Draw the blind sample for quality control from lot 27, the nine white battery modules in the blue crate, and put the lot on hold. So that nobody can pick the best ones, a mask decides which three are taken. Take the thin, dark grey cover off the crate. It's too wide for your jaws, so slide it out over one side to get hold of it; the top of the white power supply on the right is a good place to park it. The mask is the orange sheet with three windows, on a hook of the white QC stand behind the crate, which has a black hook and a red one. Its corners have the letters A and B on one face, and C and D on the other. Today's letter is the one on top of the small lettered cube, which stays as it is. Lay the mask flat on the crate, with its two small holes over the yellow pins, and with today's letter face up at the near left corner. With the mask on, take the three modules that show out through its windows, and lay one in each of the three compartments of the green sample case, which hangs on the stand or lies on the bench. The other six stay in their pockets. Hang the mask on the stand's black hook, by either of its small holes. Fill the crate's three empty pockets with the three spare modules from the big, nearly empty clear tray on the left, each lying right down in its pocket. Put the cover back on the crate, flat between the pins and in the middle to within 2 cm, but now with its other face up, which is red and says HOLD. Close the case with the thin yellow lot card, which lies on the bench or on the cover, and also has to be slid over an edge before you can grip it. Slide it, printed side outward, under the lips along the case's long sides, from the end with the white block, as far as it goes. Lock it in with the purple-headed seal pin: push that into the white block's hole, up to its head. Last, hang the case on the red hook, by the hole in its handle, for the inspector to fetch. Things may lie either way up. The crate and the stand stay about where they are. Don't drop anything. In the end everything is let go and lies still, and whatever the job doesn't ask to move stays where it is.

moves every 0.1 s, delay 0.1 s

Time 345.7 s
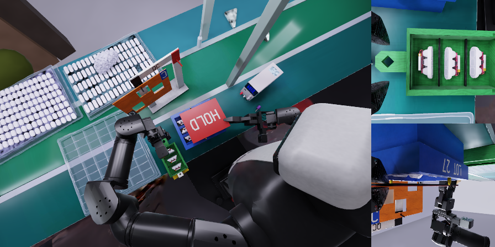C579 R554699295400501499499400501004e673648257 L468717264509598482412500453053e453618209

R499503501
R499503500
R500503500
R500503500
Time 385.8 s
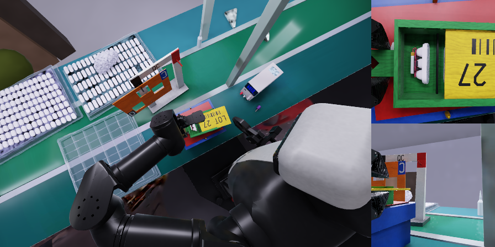C579 R566690297429496570499600504020e674647265 L499701281519598506532500405038e450599215

R492468516518492502500e507491511
R491464515521489501500e509488513
R490462510524487499500e510486515
R489463504527485497500e510485517
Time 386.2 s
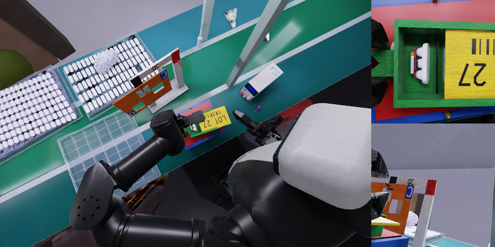C579 R561675302420477556493595530020e677643269 L499701281519598506532500405038e450599215

R489469496529483495500e510483518
R490478491531482492500e509482518
R491490486532481489500e509481519
R494503484532481486500e508480520
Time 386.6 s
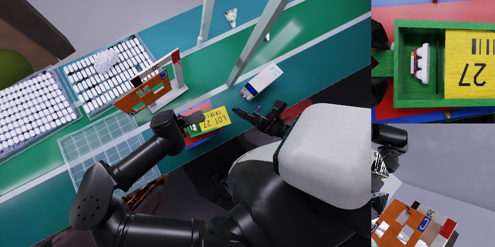C579 R556663298408467520487576564020e681636276 L499701281519598506532500405038e450599215

R498515487532482484500e507479520
R503526491532483482500e506479520
R508534499532485481500e504479519
R512539508531486481500e503480518
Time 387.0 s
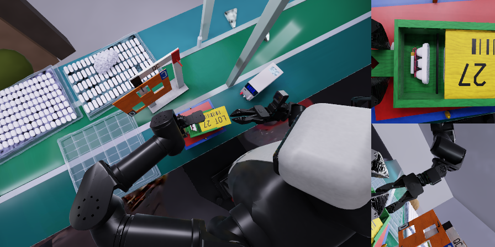C579 R556671291402489483480544588020e683628284 L499701281519598506532500405038e450599215

R515539516529488482500e502482516
R517536523526491484500e501483514
R517532525522493486500e501485512
R515526525518495488500e500487510
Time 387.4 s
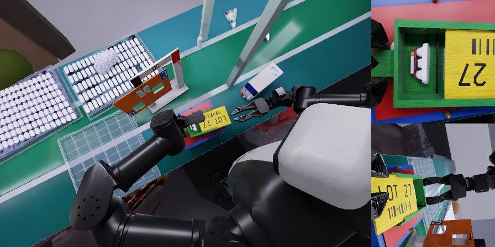C579 R562686296408523469471513595020e684621290 L499701281519598506532500405038e450599215

R511518522514497491500e500490507
R507510515508499495500e500494504
R503504507503500498500e500497501
R502502502
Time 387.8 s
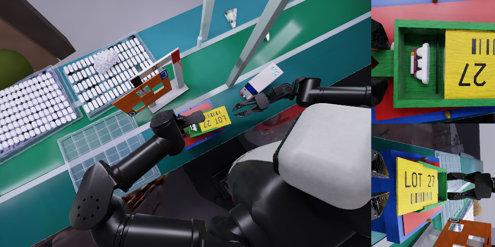C579 R565692303412537470468501595020e684618293 L499701281519598506532500405038e450599215

hold
hold
hold
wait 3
R494500499501500499526
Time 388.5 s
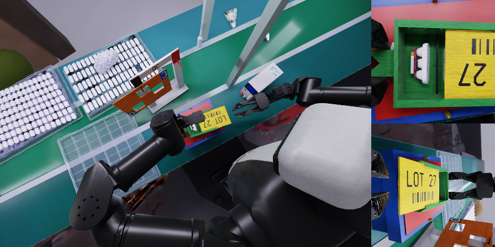C579 R566693303412538470468501595020e684617293 L499701281519598506532500405038e450599215

R488501498501500497526
R484498496501500498521
R484498495501500498508
R488499495
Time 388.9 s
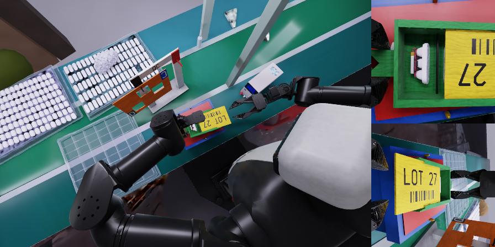C579 R562693303414542471469501595044e683619293 L499701281519598506532500405038e450599215

R488498495
R487499495
R484498494
R484498495
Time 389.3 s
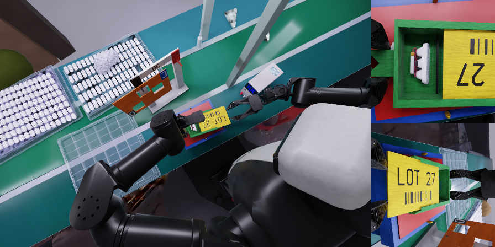C579 R557694301414543472469501595045e682622292 L499701281519598506532500405038e450599215

R484498494
R484498494
R485498494
R486498495
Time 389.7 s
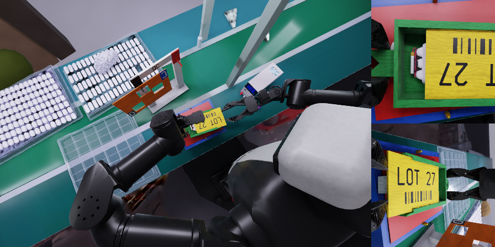C579 R552693300414543472469501595045e680627291 L499701281519598506532500405038e450599215

R487498495
R488498495
R489498495
R490499495
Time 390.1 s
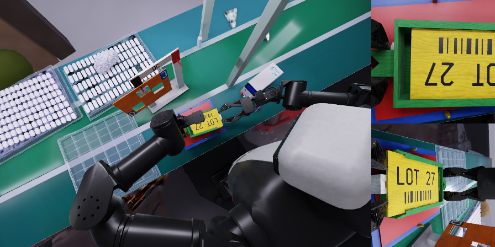C579 R547693298414543472469501595045e678631291 L499701281519598506532500405038e450599215

R493499497
R493499497
R493499497
R493498496
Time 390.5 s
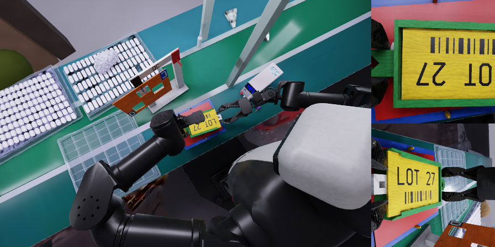C579 R544693297414543472469501595045e677633290 L499701281519598506532500405038e450599215

R496499498
R497499498
R501495499
R505490500
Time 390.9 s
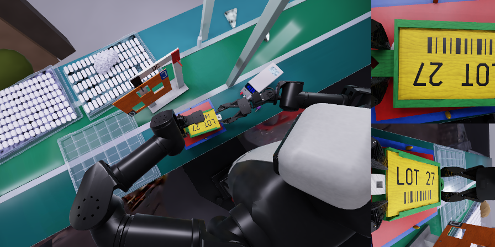C579 R544693297414543472469501595046e677633290 L499701281519598506532500405038e450599215

R508488501
R509489502
R505493501
R501497500
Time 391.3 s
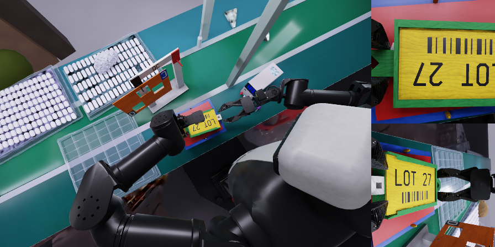C579 R546689298414542472469500595046e679629292 L499701281519598506532500405038e450599215

hold
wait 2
R499499498e500499500
R498495495496504502500e502497499
R497490492491509505500e506494496
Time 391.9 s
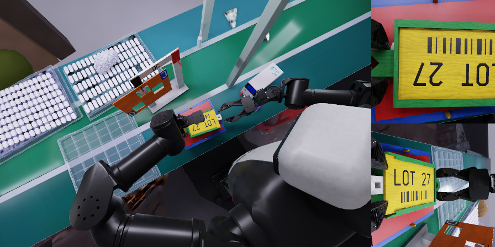C579 R546688298413541472470501595046e680628292 L499701281519598506532500405038e450599215

R498488489486514506500e508491494
R500489492482519505500e509489494
R505492498479523503500e510486494
R513500506476527500500e510484494
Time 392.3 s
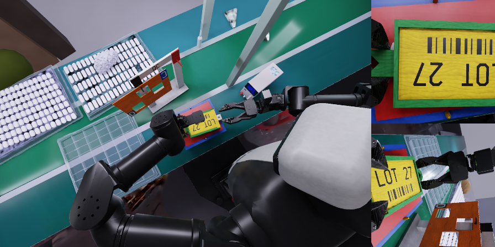C579 R545682297405529488493519598046e682624290 L499701281519598506532500405038e450599215

R522512511474531496500e510483494
R533526514473533492500e509483496
R545539511472533488500e508483497
R555549506473532483500e506483499
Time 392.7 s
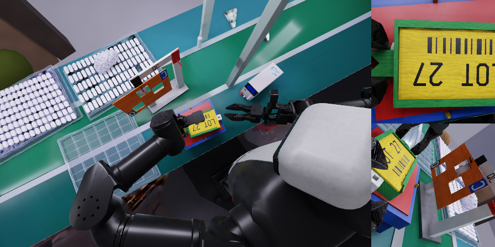C579 R555688305410537521539551577046e686618288 L499701281519598506532500405038e450599215

R562553497475530481500e505485500
R563549488478526481500e503487501
R560544482481521482500e503489501
R547531482485514486500e502491501
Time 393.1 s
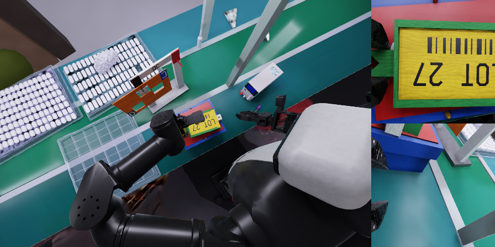C579 R580708305436568537577554534046e688612288 L499701281519598506532500405038e450599215

R530518486491508491500e501494501
R511506495497503496500e500498500
R502501498
hold
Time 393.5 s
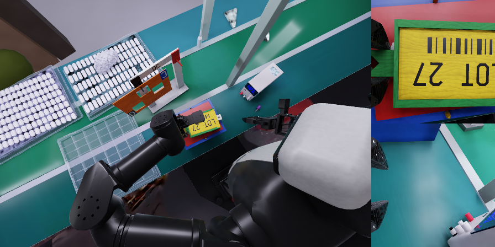C579 R591715301449578535586547520046e688610289 L499701281519598506532500405038e450599215

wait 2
R503502506500503499500e500502498
R512505523499511496500e500504498
R524509542498521493500e499506499
R534510552496528490500e497508501
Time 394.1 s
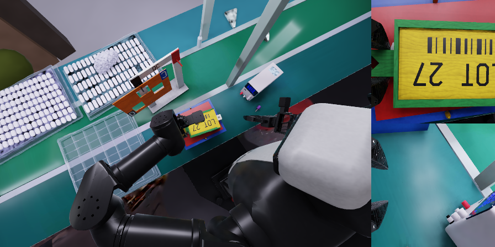C579 R595717307457581539590543509046e688611288 L499701281519598506532500405038e450599215

R542511548493532489500e497510501
R544508539491533489500e496510502
R541506526489531490500e496510502
R532503514488527492500e496510503
